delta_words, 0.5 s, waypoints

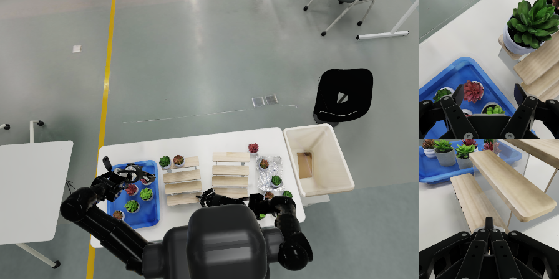R -80 1287 238, -83 49 28, 32 0 95, 0. L -334 1148 342, 21 92 33, 85 0 -52, 80. Camera 1356, -1 91 41, 100 1 0

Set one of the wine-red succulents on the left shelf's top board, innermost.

R right 1 down 2 near 2 tipaway 0 L left 50 down 83 near 15 tipaway 2 ccw 13 tipright 1 open 1
